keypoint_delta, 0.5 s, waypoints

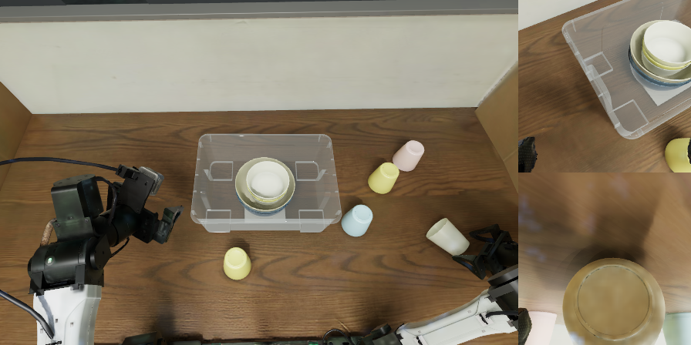R 569 834 236, -43 79 44, -71 0 -70, 91. L -201 596 264, 36 64 68, 88 0 -47, 93. Camera 883, 1 87 49, 100 -1 0

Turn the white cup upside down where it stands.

R501517501478484504496486514 L500500500504500499496500503
